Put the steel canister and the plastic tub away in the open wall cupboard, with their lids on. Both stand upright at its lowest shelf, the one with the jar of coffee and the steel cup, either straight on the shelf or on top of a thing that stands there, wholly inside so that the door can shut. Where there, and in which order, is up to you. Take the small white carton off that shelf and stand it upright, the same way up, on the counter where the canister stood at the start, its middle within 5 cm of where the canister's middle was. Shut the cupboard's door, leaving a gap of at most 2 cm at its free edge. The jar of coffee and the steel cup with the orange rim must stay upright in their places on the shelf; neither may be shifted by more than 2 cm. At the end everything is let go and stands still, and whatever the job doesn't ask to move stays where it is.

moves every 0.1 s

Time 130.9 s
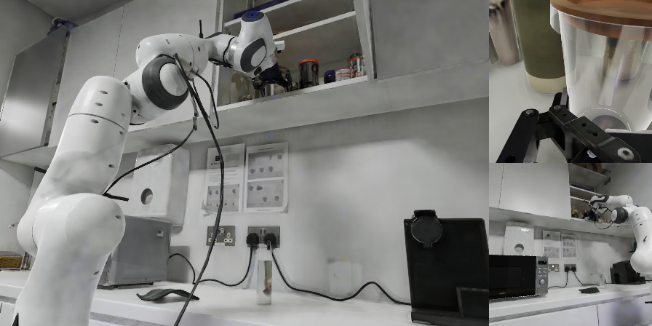C485 R527353540530527591595500469081e443416421

R500505500
R500505500
R500505500
R500504499499500500514
R500504499499500500507
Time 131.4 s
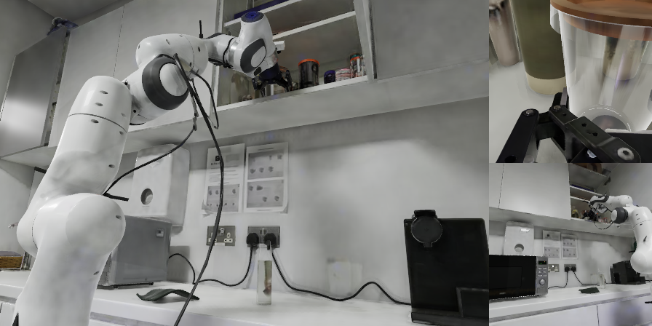C485 R527353540530527591595500469084e443416421

R499505499499500500507
R499502498
R498495495
R498492494
R498492494
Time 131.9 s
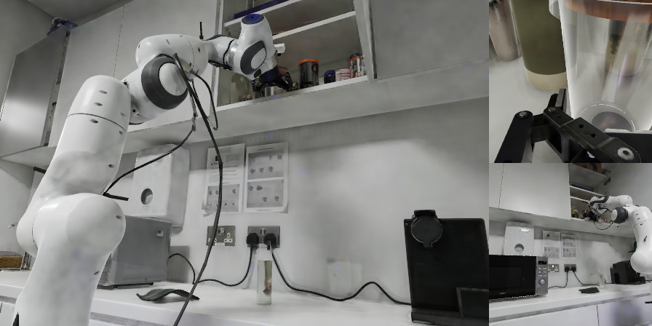C485 R527355541530528591595500469088e442416420

R500496496
R501499499
R502501501
R502501502
R500500498
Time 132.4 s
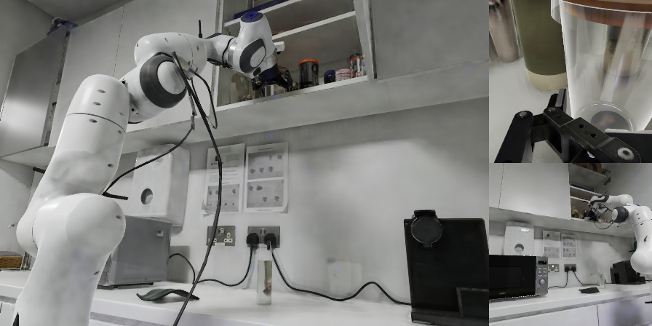C485 R527354540530528591595500468088e442416419

R499499494
R495499482
R491499471
R486499460
R483501452502498500500
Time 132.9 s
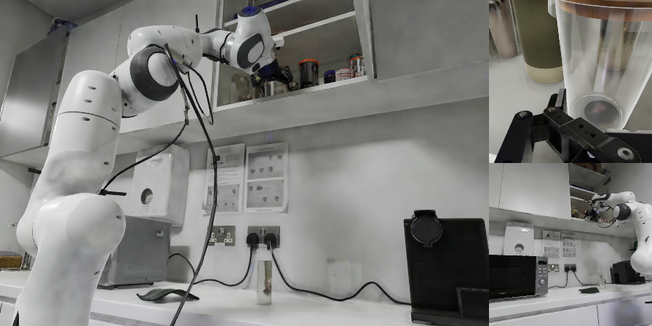C485 R526353533532528591594499467088e437414414

R483503454503497500500
R484508453505496499460
R485512453507495499460
R486514453508495498460
R487517452510495498460
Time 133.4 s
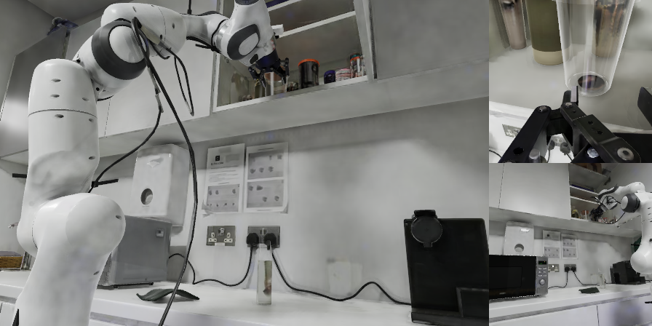C485 R523354516530521593595500469060e426411399

R486517451512494497460
R485518451513494496460
R486514464510495497460
R489513465511496496464
R492511465513496496474
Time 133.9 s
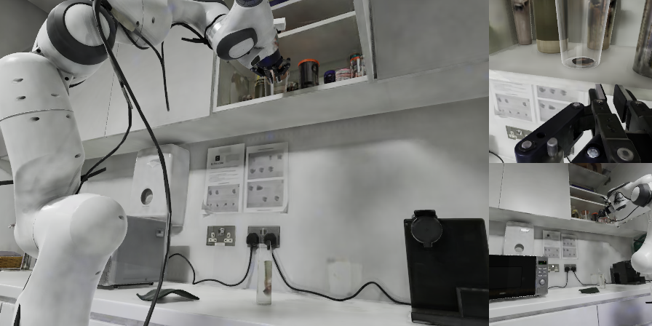C485 R522360499527507596596501473012e416413384

R495511461515496495483
R495508470511497496493
R498507469512498495500
R501505468513499494500
R505505464515500494500
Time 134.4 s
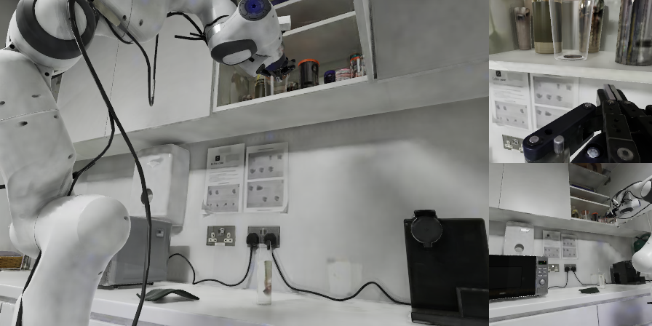C485 R524365486527492596596500473000e413416373

R503502471512500495500
R505501469513500494500
R506500468514501494500
R510501463516502493500
R507498470513501494500
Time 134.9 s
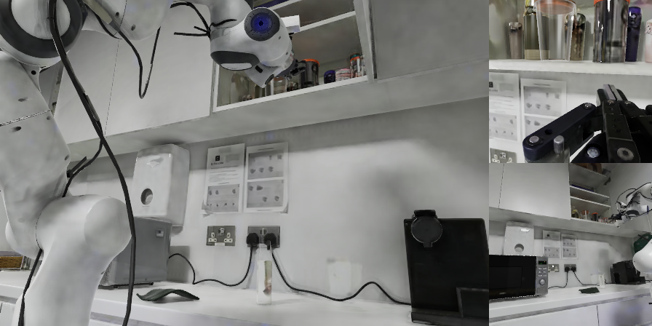C485 R530371473529477593596500471000e413420363

R508498468513501494500
R508496466514502493500
R511497462516502492500
R507494469514501493500
R507494467514500492500
